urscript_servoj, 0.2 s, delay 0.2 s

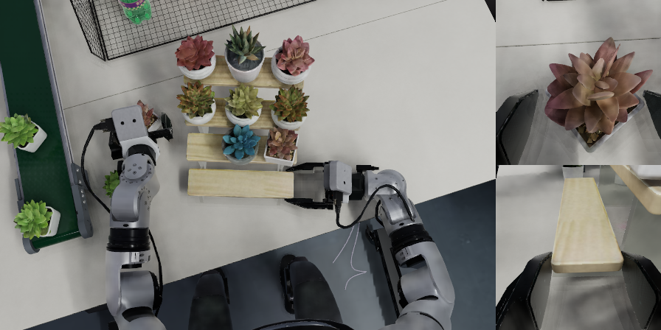R joints -28 -35 21 28 32 -15 71, 279 -71 39, 19 96 -19, 98 -19 -1, 51. L joints -46 30 -9 24 -43 43 18, 445 194 34, 82 6 -57, 7 -100 1, 81. Camera 144 29 825, 23 -3 -97, -14 -99 0
servoj([-0.4818, -0.6144, 0.3613, 0.4943, 0.5600, -0.2589, 1.2471]) # right
rq_move(97) # right
servoj([-0.8040, 0.5286, -0.1572, 0.4167, -0.7455, 0.7444, 0.3161]) # left
rq_move(2) # left

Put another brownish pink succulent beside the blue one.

rq_move(228) # right
servoj([-0.8642, 0.4778, -0.2063, 0.6547, -0.6617, 0.5796, 0.2240]) # left
rq_move(131) # left
